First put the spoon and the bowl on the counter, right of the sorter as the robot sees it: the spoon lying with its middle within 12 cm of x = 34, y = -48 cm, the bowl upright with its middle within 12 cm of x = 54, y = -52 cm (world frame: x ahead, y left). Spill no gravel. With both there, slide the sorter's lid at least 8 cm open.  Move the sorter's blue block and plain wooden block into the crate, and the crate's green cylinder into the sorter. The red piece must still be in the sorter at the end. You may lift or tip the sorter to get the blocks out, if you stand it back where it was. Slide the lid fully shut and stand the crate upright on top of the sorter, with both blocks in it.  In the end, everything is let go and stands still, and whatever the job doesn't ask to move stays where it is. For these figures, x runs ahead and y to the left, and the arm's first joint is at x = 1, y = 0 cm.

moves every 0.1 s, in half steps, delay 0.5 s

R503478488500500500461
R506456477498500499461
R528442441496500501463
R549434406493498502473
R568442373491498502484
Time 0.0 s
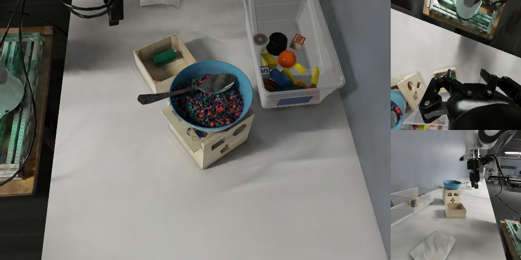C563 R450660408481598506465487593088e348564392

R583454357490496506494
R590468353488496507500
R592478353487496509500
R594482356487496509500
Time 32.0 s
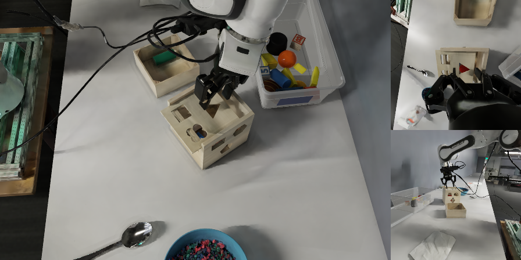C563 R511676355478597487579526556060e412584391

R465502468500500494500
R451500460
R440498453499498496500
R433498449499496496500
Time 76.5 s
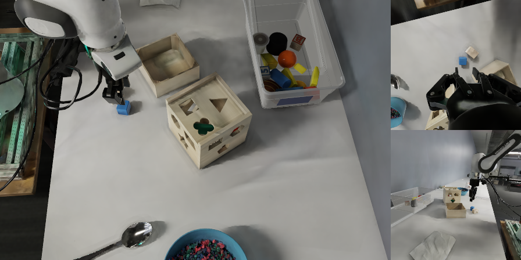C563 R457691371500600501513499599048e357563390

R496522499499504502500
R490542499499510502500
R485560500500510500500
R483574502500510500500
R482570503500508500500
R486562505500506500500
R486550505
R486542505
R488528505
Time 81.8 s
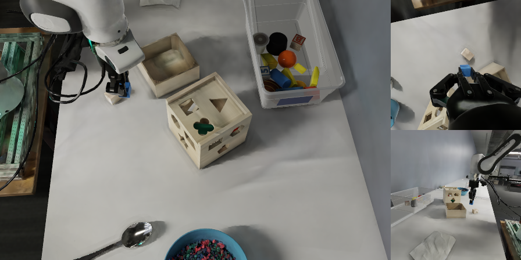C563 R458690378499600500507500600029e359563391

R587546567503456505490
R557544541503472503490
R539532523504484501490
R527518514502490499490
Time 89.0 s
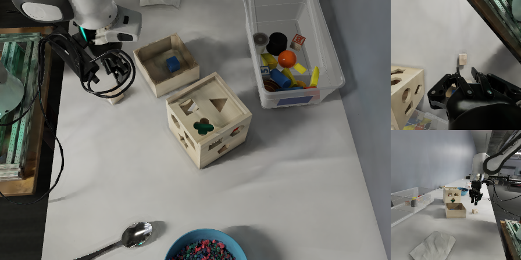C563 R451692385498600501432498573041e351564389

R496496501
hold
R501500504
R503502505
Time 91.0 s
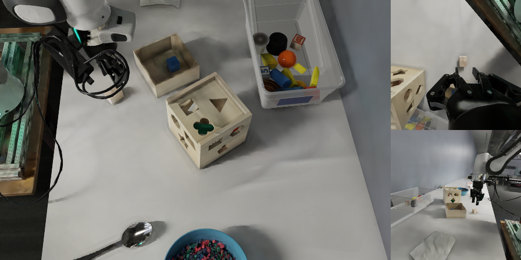C563 R449693383501600500431500573047e348564388

R492528498502494501500
R492516498502494501500
R494508498502494501500
R496502499502494499500
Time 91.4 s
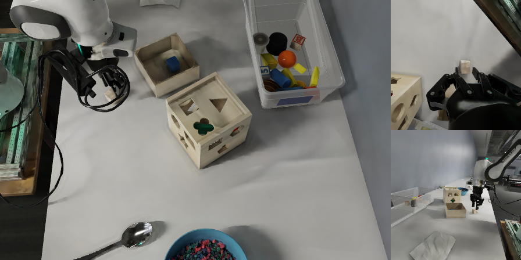C563 R448703381500600500432500573047e356563389

R496502499502494499500
R496502499502494501500
R496502501
hold
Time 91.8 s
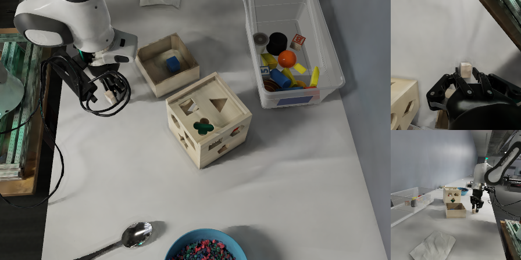C563 R447707381499600499432500573047e360563389

hold
hold
hold
hold
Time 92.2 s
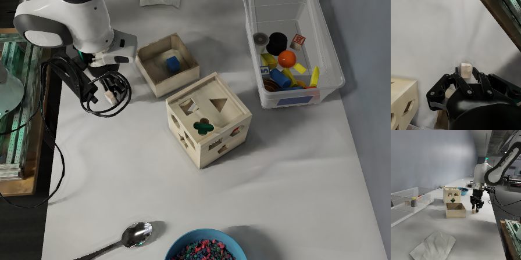C563 R447707381500600499431500572047e360563389

R500498500500500500460
R500498500500500500460
R500498500500500500460
R500498500500500500466
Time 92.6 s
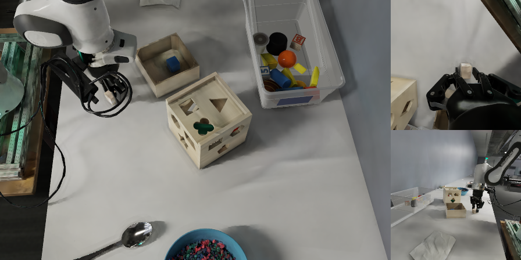C563 R447707381499600500430500571047e360563389

R500498500500500500473
R500498500500500500473
R498498499500500500473
hold
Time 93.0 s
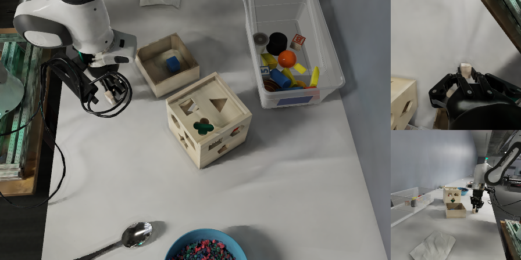C563 R447707381499600500430500571031e360563389

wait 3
R494468500
R489436501
R512392516500506500490
R538358529501512498490
R583360552499524498490
R615380571498534499490
R633422582497538503490
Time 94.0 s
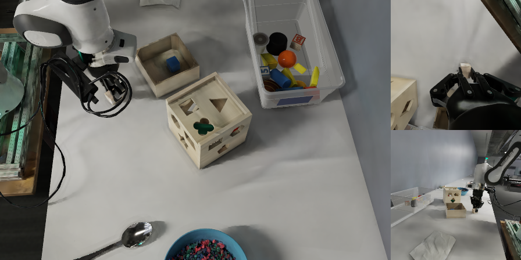C563 R447707381499600500430499571028e359563389

R642460587498538506490
R620508570497532510490
R593542553497526512490
R560546529497518512490
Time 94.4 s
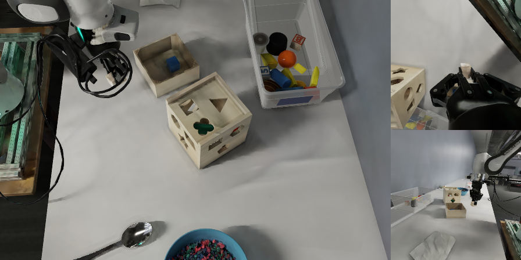C563 R453689385502600501433500574028e350564389

R538536514498514508490
R526518509499510504490
R519508507498508501490
R517504507498508501490
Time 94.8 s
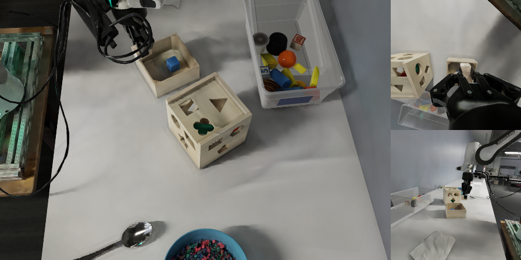C563 R469680397504600501445501583028e358563392

R515504506498508501490
R513506506498506501490
R508508502
R504506499
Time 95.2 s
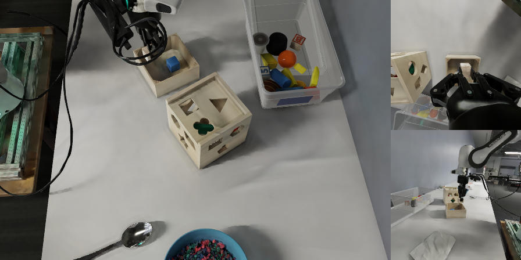C563 R474685399500600501448499585028e367564393

R502504494
R500500494
R498498493
R497496495
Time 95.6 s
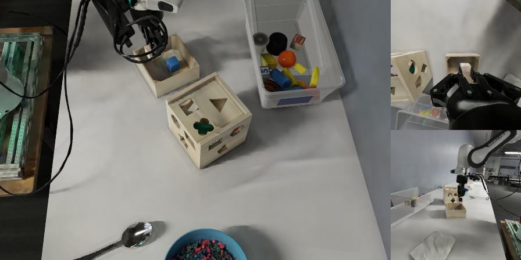C563 R475684400500600501450499587028e369564394

R497496497
R496496499
R496498499
R496498499
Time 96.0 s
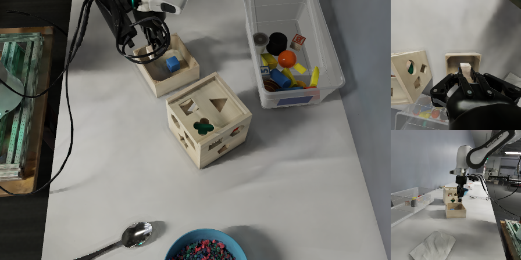C563 R476686400500600501451499587028e370564394

R496498499
R496498499
R502524501
R508550500
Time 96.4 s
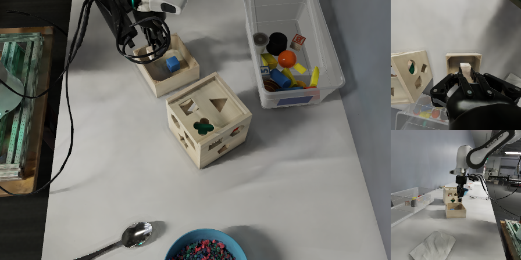C563 R476685400500600500451500587028e370564394

R506578500500498500490
R506600502
R504600501
R501590502
R499574502
R498560501
R499542502
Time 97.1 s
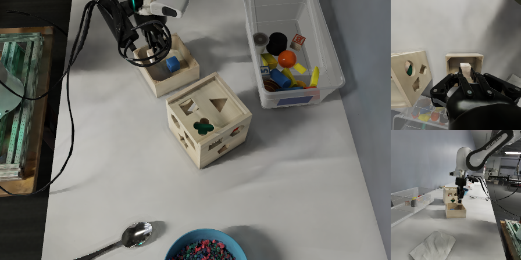C563 R476690399499600500451500587028e373565394

R499528502
R501518502
R501512502
R501512502
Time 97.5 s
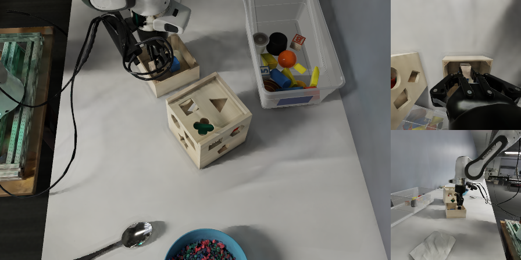C563 R476701399498600499450500587028e380566396

R501512502
R499510502
R499508504
R501506502
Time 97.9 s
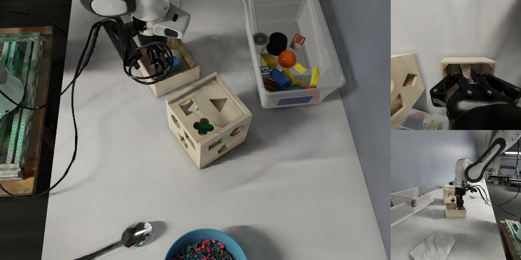C563 R475704399498600498450500587028e382567396

R501502502
hold
hold
hold
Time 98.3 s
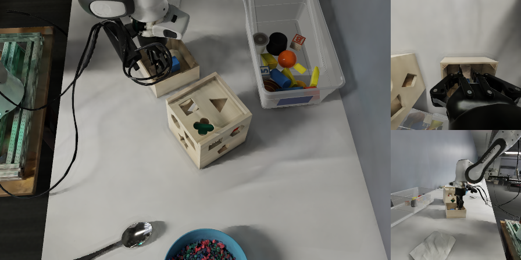C563 R475705399499600499450501587028e383567396

R500498500500500500514
R500498500500500500512
R500498500500500500512
R500498500500500500505
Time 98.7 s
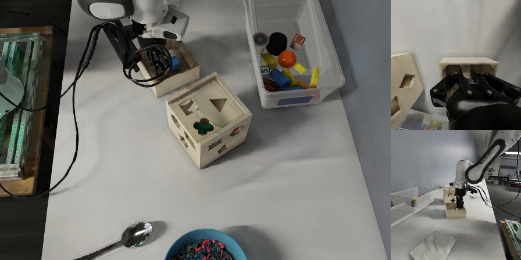C563 R475706400500600500450500587028e383567396

hold
hold
hold
hold
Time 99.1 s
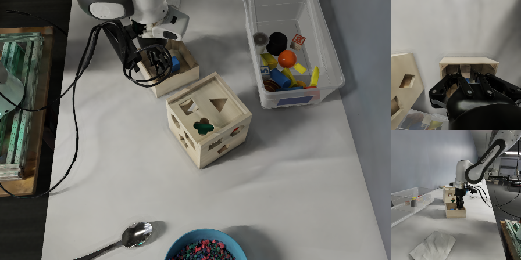C563 R475706400500600500450500587037e383567396

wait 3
R496470499
R490442499
R490408514
R487382525
R488406565
R490442599
R487494600
R487532586496504505500
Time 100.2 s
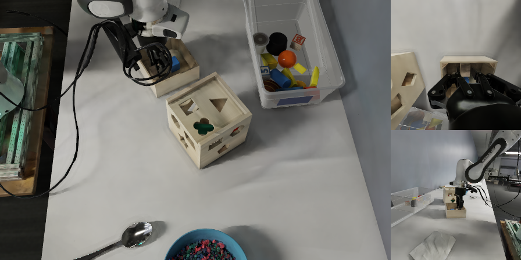C563 R476703400501600500450500587040e381567396

R491556547496506505500
R497572518496508505500
R498574501497508503500
R494572498498508501500
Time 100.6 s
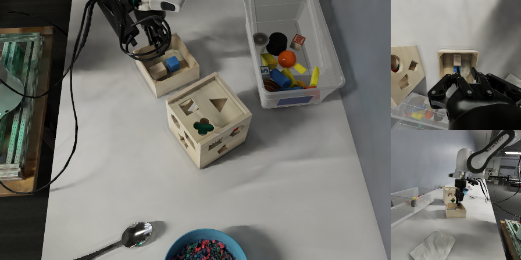C563 R476690409502600502448500585040e373565395

R494550498498506501500
R494530498498506499500
R498514499498506499500
R498508499498506499500
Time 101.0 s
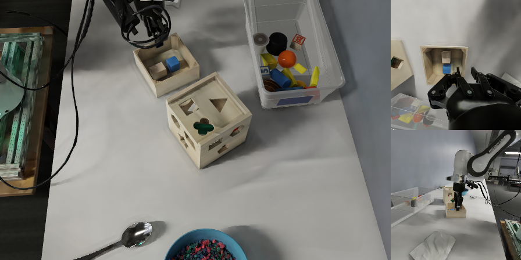C563 R474696417500600501447499585040e376565398

R498506499498506499500
R498506499498506499500
R498506499
R498506499
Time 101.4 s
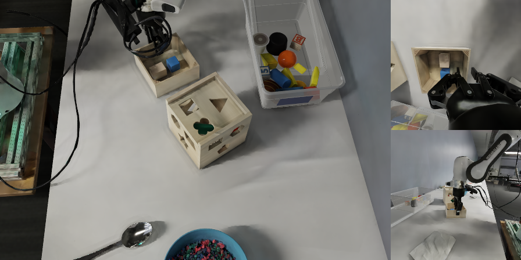C563 R474703417499600500448499585040e381567399

R498504499
hold
hold
hold
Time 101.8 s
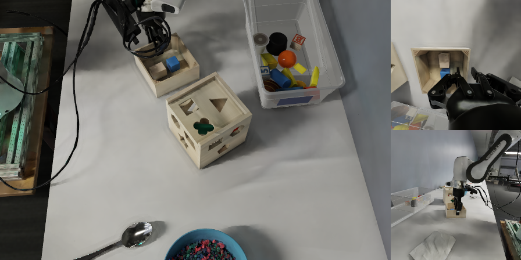C563 R474703417499600501449499586040e381567399

hold
hold
hold
R501500498500500500461
